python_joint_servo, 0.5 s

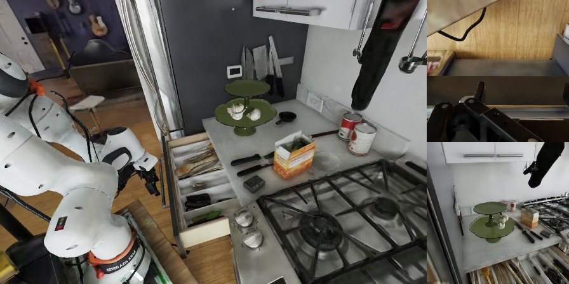R joints -32 -25 103 -166 57 165 41, 227 237 -99, 16 -7 -98, 42 91 0, 89. Camera 60 -487 613, 47 66 -58, 77 -64 -10
arm.servo_j([-0.560, -0.444, 1.802, -2.894, 0.988, 2.874, 0.712])
arm.gripper.move(0.089)

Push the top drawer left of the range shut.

arm.servo_j([-0.902, -0.486, 1.987, -2.831, 1.038, 2.977, 0.523])
